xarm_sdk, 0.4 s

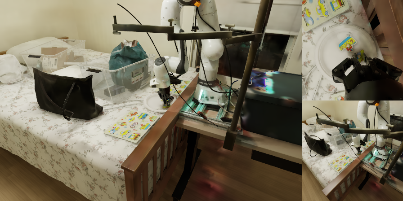R 227 109 29, -5 -26 -96, -93 37 -5, 28. Camera -228 1201 718, 41 -77 -49, -88 -47 0
arm.set_servo_cartesian([227.0, 108.7, 28.6, -176.7, -15.2, -112.5])
arm.set_gripper_position(275)

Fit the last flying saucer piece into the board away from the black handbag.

arm.set_servo_cartesian([228.2, 109.6, 27.7, -176.7, -15.1, -112.5])
arm.set_gripper_position(247)
